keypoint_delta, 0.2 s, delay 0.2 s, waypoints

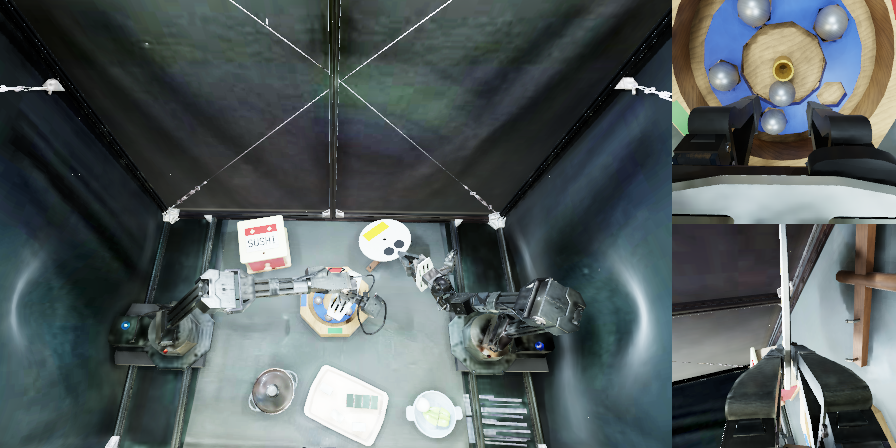R 211 1115 443, -53 32 79, 21 95 -24, 5. L 29 1181 311, 1 100 1, 45 -1 89, 37. Camera 1247, 1 90 44, 100 -1 0

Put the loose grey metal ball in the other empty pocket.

R500500500502505499500496501 L497512504498501495502501503
